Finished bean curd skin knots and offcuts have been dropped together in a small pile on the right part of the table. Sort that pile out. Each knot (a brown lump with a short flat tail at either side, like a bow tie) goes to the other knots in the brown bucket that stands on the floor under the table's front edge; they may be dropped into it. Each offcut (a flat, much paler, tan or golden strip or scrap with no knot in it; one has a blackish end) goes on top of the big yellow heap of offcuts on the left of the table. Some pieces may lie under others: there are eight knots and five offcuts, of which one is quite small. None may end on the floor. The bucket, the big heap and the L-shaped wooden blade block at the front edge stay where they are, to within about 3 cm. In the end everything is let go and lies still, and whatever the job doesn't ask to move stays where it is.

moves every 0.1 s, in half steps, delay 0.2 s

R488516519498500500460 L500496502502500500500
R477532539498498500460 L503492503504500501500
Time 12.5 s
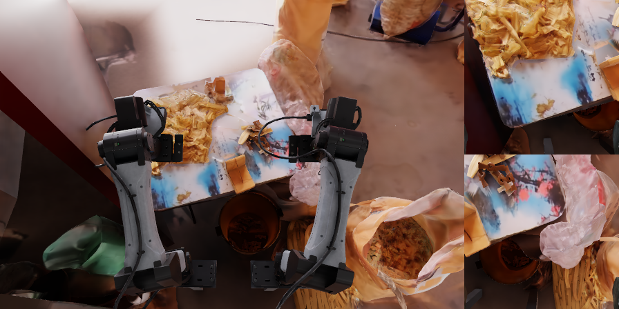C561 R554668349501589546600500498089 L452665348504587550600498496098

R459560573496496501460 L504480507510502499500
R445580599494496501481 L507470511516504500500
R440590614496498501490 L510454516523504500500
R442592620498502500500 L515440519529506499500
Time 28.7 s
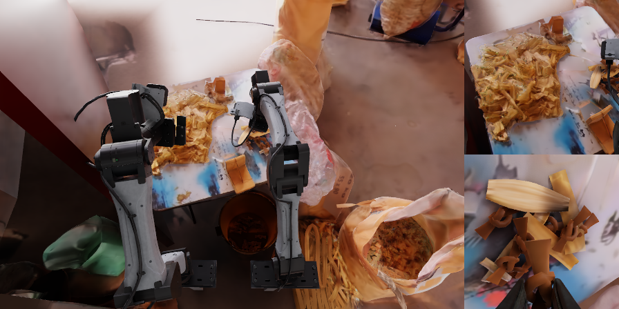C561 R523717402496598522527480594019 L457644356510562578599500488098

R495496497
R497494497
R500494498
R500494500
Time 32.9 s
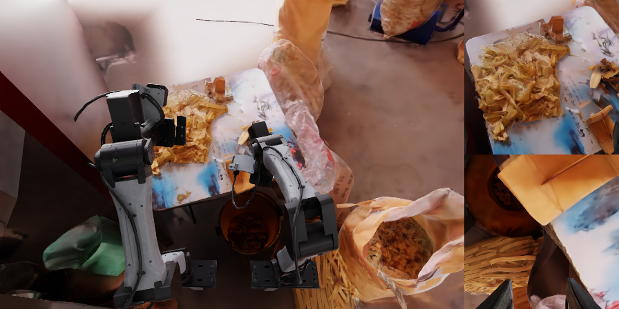C561 R521718358497600510520491597037 L457644356510562578599500488098

R511510654488486495500
R509522634486486495500
R511532617486486495500
R515532568484490494500
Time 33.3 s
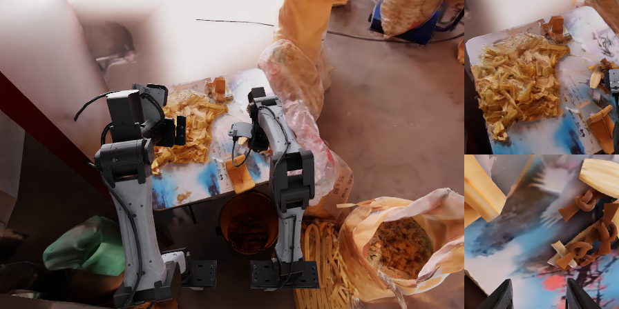C561 R521721390498600509516492598037 L457644356510562578599500488098

R517528533484492494500
R517514494483494496500
R516500481486494495500
R515496478489496497500
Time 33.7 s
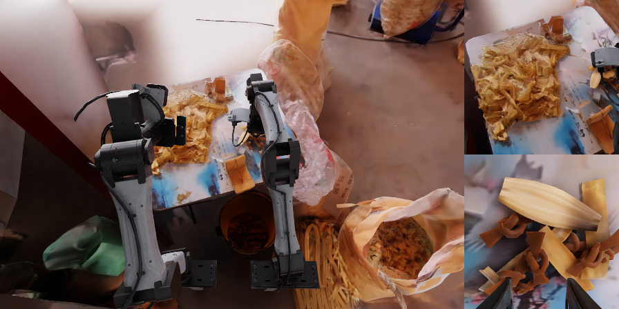C561 R521727403498600506513494599037 L457644356510562578599500488098

R514496484493496498500
R514496490495498497500
R513496493
R511496495
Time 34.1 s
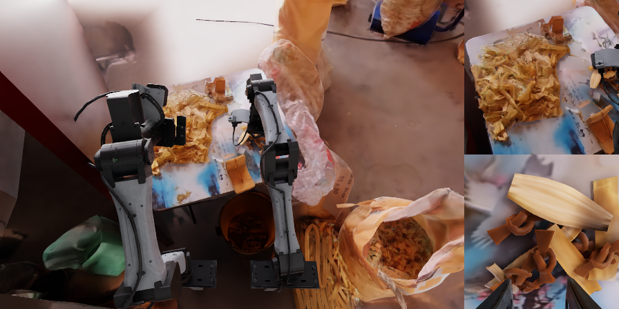C561 R521727401499600503512497599037 L457644356510562578599500488098

R508498498
R506504499
R503508497
R502506500
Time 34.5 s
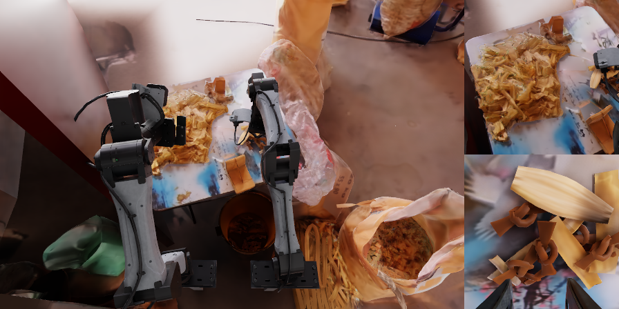C561 R522726400499600502512498599037 L457644356510562578599500488098

R502504500
R500504500
R500504500
R500504500
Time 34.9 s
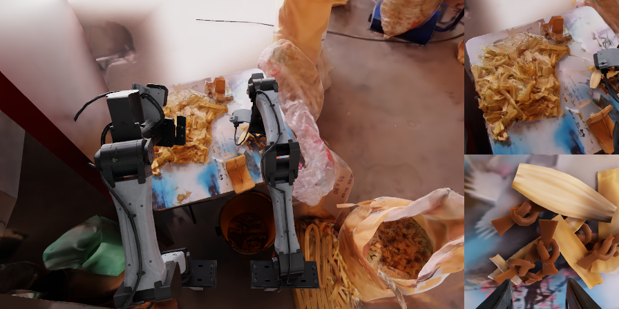C561 R523726400500600502512498599037 L457644356510562578599500488098

hold
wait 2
R497514505
R494524510
R493544514498500500500
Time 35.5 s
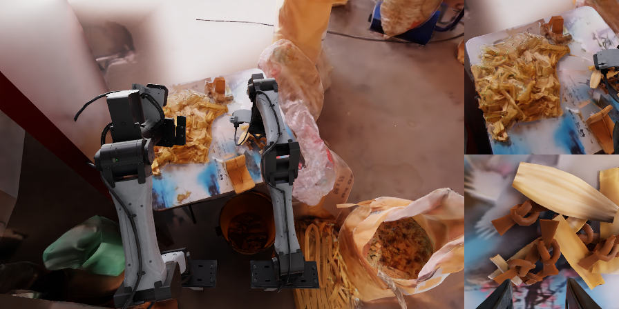C561 R523727400500600501512499599037 L457644356510562578599500488098

R492558517
R491558515
R491546515
R493528514506500500500
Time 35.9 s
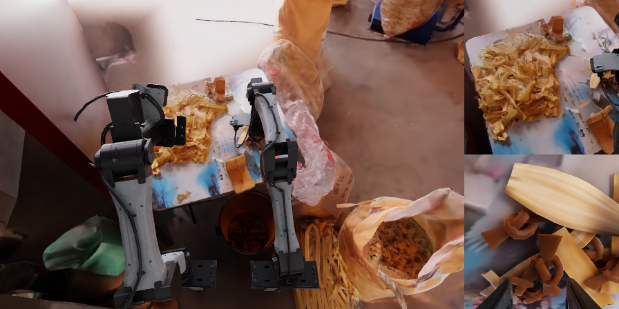C561 R523736400500600497512503599037 L457644356510562578599500488098

R494510518509500502500
R493502520511500503495
R492502518509500502495
R492502517509500502493
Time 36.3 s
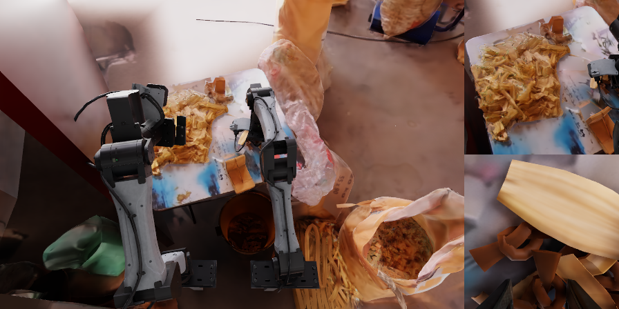C561 R523740399501600495512504599035 L457644356510562578599500488098

R489502515507500502493
R491502515507500502493
R491502515507500504493
R493474512514500505495
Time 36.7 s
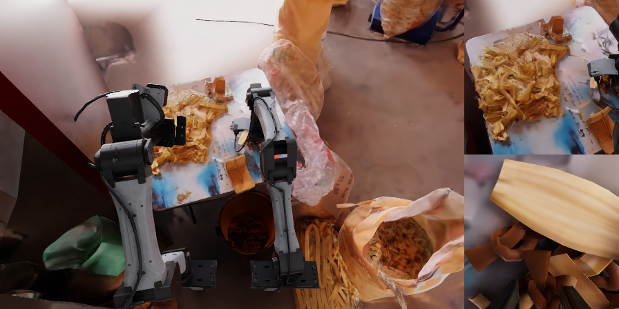C561 R523740400501600497512503599028 L457644356510562578599500488098

R492444510520500505495
R492400500533500506506
R494356491544500509500
R493344487546500509500
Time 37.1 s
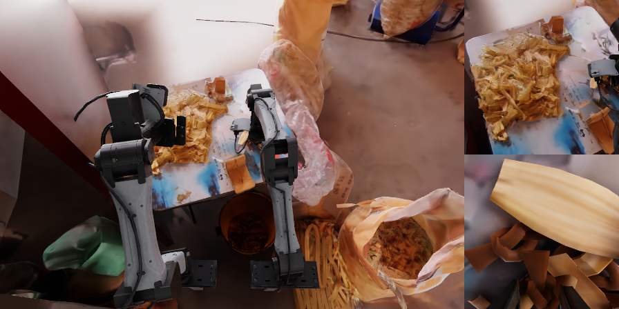C561 R523739399501600500512500599027 L457644356510562578599500488098

R491352496546500509506
R489404507533500506500
R491454504516500504506
R491478504507500504500
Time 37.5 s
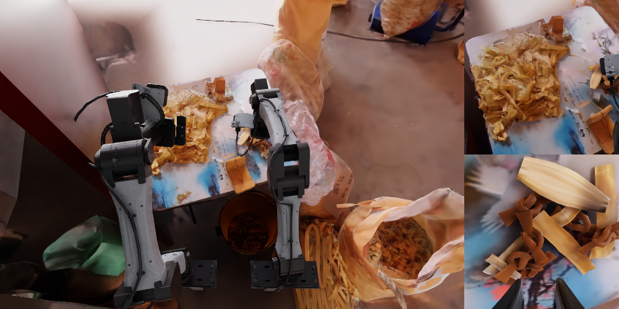C561 R524720396498598518512482598021 L457644356510562578599500488098

R490480501505500503506
R491480498
R491480498505500503506
R491480498
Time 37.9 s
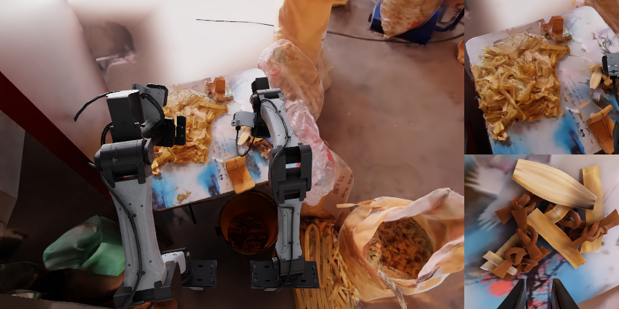C561 R524719396498598520512481597017 L457644356510562578599500488098

R491480498503500503506
R492478500
R494480501505500503506
R497482503
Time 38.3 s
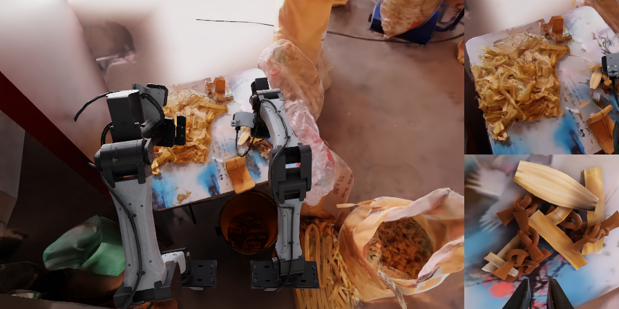C561 R523719396497598520512481597013 L457644356510562578599500488098

R499488504504500501506
hold
R500504500498500499506
R500506500
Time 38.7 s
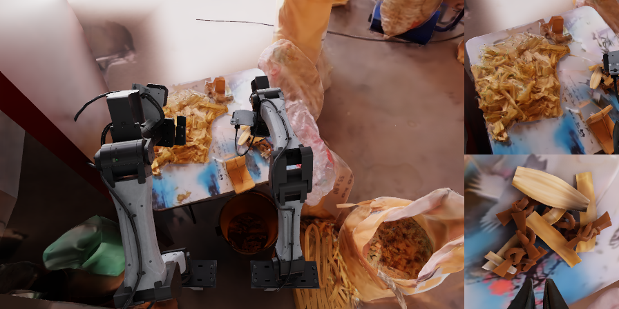C561 R522716396497598522512479597008 L457644356510562578599500488098

R500504502498500499506
R500506502
R502510500498500499506
R501512498
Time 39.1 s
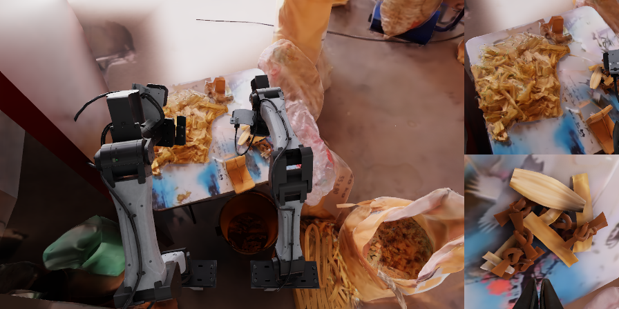C561 R522715397496597523512477597004 L457644356510562578599500488098

R503514497498500499506
R503514497
R503512497498500499506
R503512497
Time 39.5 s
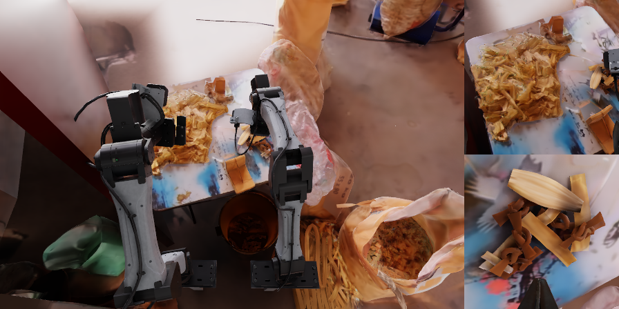C561 R522715397496597523512477597000 L457644356510562578599500488098

R503512497
R501510498
R502508500
R502506500
hold
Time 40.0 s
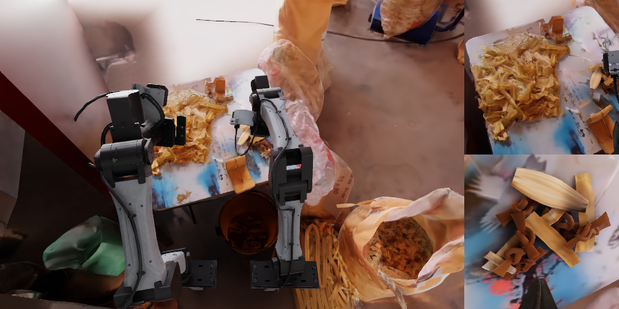C561 R522717396497598522512479597000 L457644356510562578599500488098

hold
R501498504
R501496504
R504498516499516504534
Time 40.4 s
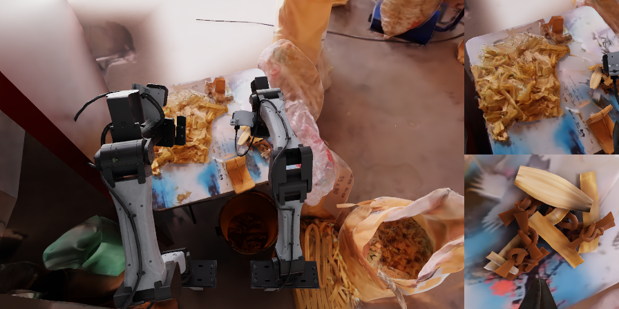C561 R522717396497598521512479597000 L457644356510562578599500488098

R507498527498532509534
R512502547498558515520
R516504554495580520500
R523512556494596524500
R526522551490604527500
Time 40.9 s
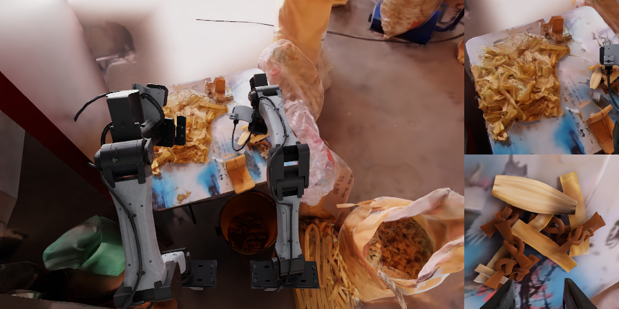C561 R522719403497597522531480593033 L457644356510562578599500488098

R522532536489602528500
R515536527489596528500
R509528510489576523500
R505516505493560520500
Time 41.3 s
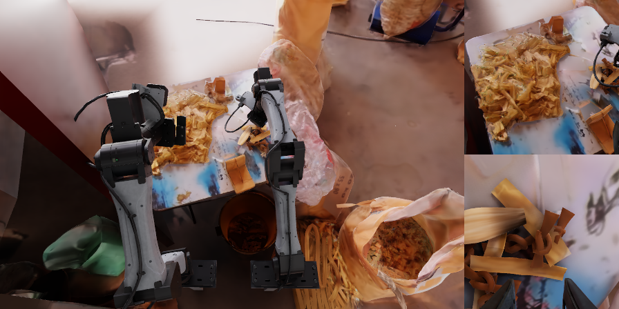C561 R527725413498598522572487568033 L457644356510562578599500488098

R504500499497538513500
R505490503501524510500
R505488503502514508500
R504488501501508506500
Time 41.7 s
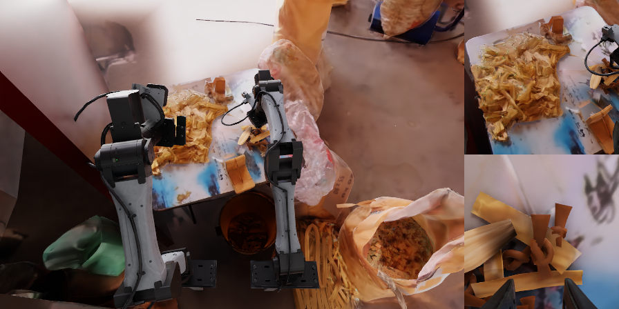C561 R527728413497598519586493550033 L457644356510562578599500488098

R504488501501506506500
R504488501501504506500
R506488500
R504490501
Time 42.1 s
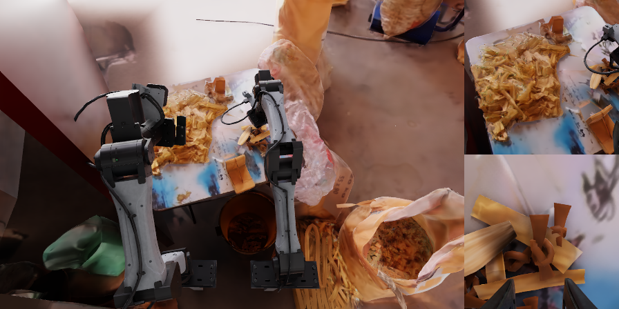C561 R527728413496598519587494548033 L457644356510562578599500488098

R500490500
R498490500
R496490501
R498490500
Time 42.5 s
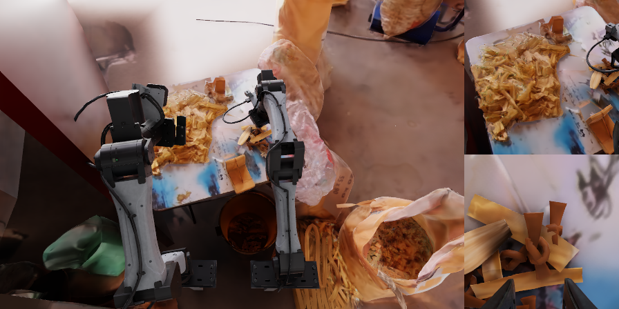C561 R528728413495598519588496547033 L457644356510562578599500488098

R498490500
R498490500
R499490502
R500492500
R500492500
R500492502
R500494500
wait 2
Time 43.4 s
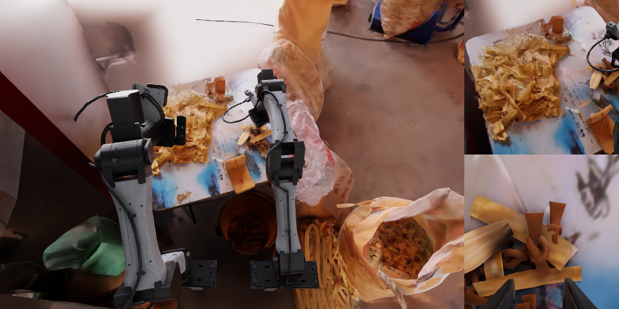C561 R528727413495598519588495547033 L457644356510562578599500488098

hold
R499512504498496500500
R496524509498492500500
R495542514498488500500
R491572515494484501500
R494596508490486501500
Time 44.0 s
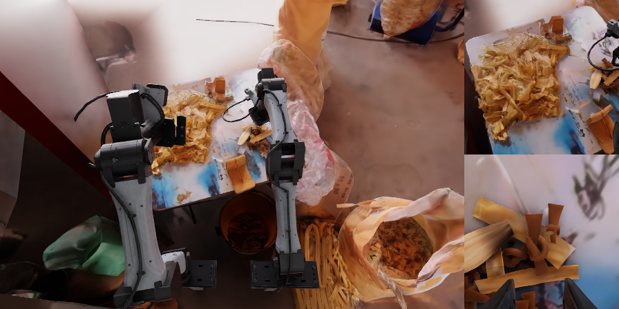C561 R528725414494597522587494549033 L457644356510562578599500488098

R495602505488490501500
R497586503488494501500
R497572505490496501500
R497560505492496500495
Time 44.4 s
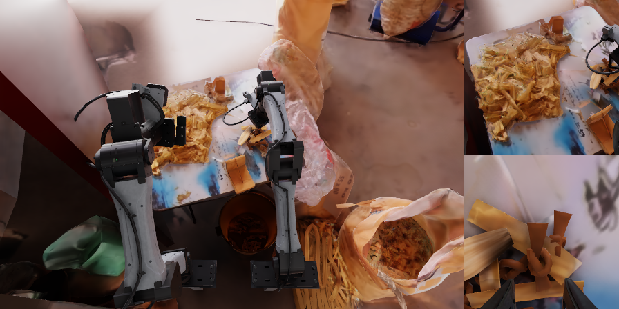C561 R527733415493598518585496553033 L457644356510562578599500488098

R498550500492498500495
R498542499492498500493
R498540499494498500493
R499544496492498500493
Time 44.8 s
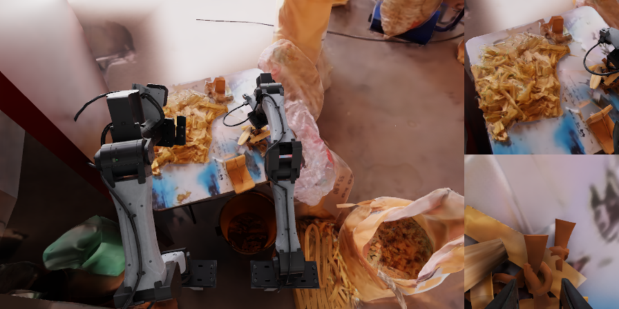C561 R527734416493598519585496553028 L457644356510562578599500488098

R500546492490498501493
R500522492494498500493
R499488494501498498493
R498440486505500497493
